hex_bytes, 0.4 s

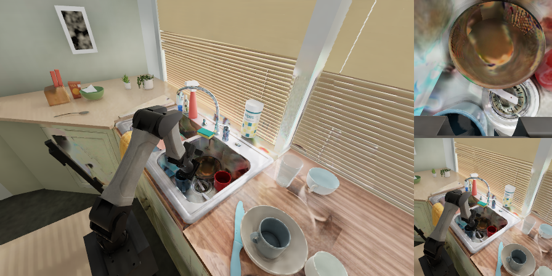R -63 721 598, 24 85 47, 88 1 -47, 28. Camera 611, 3 59 80, 100 -5 0

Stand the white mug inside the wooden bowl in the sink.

8F08006018017F78019F8
